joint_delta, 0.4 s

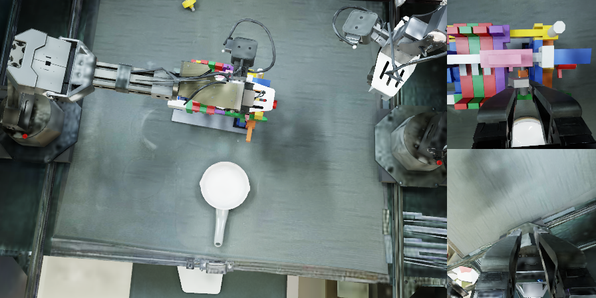R joints -24 -35 27 1 91 3, 71 -288 267, 5 12 -99, 90 -43 -1, 16. L joints -2 27 -20 21 82 -91, 51 -17 149, 35 -3 -94, -8 -100 0, 11. Camera -272 -11 1031, 23 1 -97, 7 -100 0

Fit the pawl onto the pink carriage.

L493487525521469484489
